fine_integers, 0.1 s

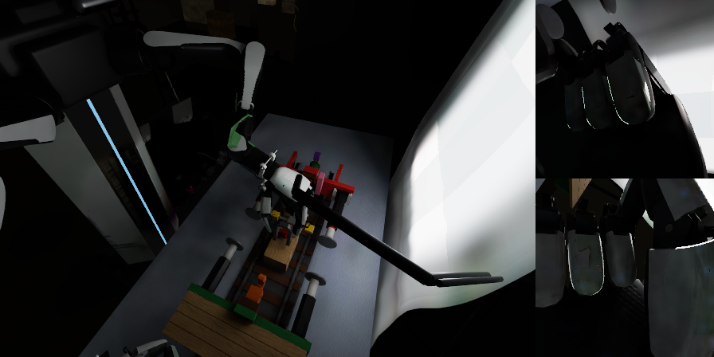R 433 -327 182, -5 99 10, -95 -8 29, 0, tips 39 81 64, 39 56 67, 23 74 8, 39 72 -5, 53 72 -17. L 493 4 131, 27 -82 -51, 96 24 12, 47, tips 28 -109 74, 30 -36 77, 20 -74 9, 32 -73 -5, 47 -73 -20. Camera 619 -317 679, -32 60 -73, 88 47 0
43267,-32723,18197,-10285,13213,15192,0,3883,8087,6354,3860,5648,6702,2337,7370,827,3871,7181,-486,5283,7240,-1660,49281,406,13077,14018,16675,-6517,4702,2776,-10868,7414,3017,-3557,7672,1950,-7386,886,3204,-7288,-477,4739,-7267,-1982

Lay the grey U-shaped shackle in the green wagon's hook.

43526,-34676,14670,-10809,13443,14742,0,3883,8082,6350,3860,5648,6702,2328,7369,815,3862,7180,-498,5276,7240,-1670,49241,411,11635,14067,16638,-6374,0,2777,-10868,7414,3017,-3555,7673,1951,-7387,888,3206,-7288,-474,4729,-7266,-1995
